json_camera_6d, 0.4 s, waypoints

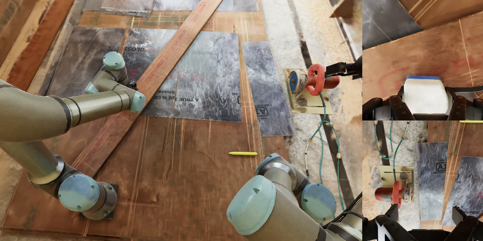R 520 -148 731, 1 2 100, -100 -3 1, 88. L -280 -110 1127, -7 38 92, -73 61 -31, 63. Camera 992, -1 -47 -88
{"right": {"position": [0.520, -0.148, 0.731], "rotation": [-0.034, 0.999, -0.020, -0.999, -0.034, 0.011], "gripper": 0.088}, "left": {"position": [-0.280, -0.110, 1.127], "rotation": [0.682, 0.693, -0.234, -0.728, 0.610, -0.313], "gripper": 0.063}}

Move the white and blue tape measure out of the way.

{"right": {"position": [0.520, -0.148, 0.731], "rotation": [-0.034, 0.999, -0.020, -0.999, -0.034, 0.011], "gripper": 0.088}, "left": {"position": [-0.358, -0.108, 1.128], "rotation": [0.873, 0.477, -0.105, -0.476, 0.782, -0.402], "gripper": 0.023}}
